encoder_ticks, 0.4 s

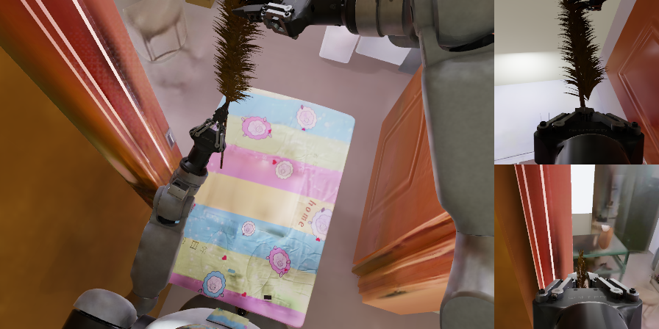R joints 82 79 -102 51 122 -32 -68, 510 117 898, 12 90 -42, 99 -13 0, 17. L joints 73 -85 -33 -120 2 -15 12, 522 156 591, 74 -25 62, -14 -96 -23, 2. Camera 108 -29 1329, 35 12 -93, 32 -95 0
2980,2944,888,2629,3432,1681,1278,17,2877,1077,1669,682,2068,1879,2183,2

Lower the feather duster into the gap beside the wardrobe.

2980,2944,887,2630,3432,1681,1279,0,2877,1077,1669,682,2068,1879,2183,56
